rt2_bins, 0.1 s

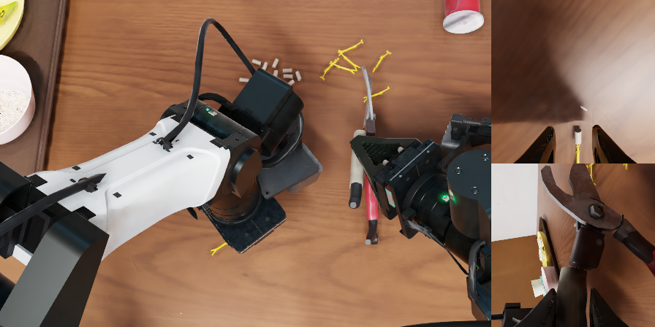R 310 -35 87, 66 66 -36, -29 -23 -93, 20. L 247 99 27, 4 -2 -100, -77 -64 -1, 23. Camera -8 -1 868, 36 11 -93, 6 -99 -10

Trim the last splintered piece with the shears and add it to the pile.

0 128 128 128 128 128 128 255 127 129 126 129 130 128 192
